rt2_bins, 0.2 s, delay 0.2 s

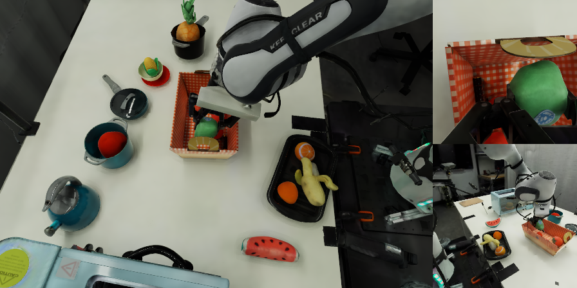R 596 -65 106, 27 26 -92, 96 -5 27, 52. Camera 551 312 748, 2 -46 -89, -100 -8 2

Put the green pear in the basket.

0 131 130 120 128 128 128 220
